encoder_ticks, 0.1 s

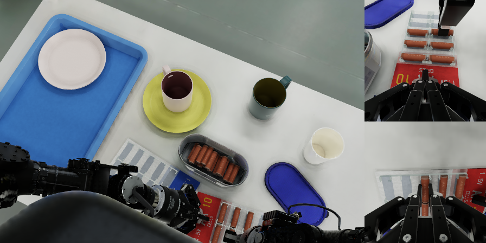R joints 73 -6 -48 87 -23 -7 -23, 202 -142 24, -1 10 -99, -12 99 10, 13. L joints -25 6 -9 -67 -25 11 11, 217 -31 17, 15 -71 -69, -98 -20 0, 0. Camera 112 -23 1000, 30 14 -95, 42 -91 0
2877,1983,1505,3042,1782,1970,1785,13,1759,2119,1940,1284,1761,2168,2176,0

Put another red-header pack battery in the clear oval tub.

2976,1930,1526,3151,1808,1979,1755,0,1760,2119,1943,1288,1763,2176,2174,0
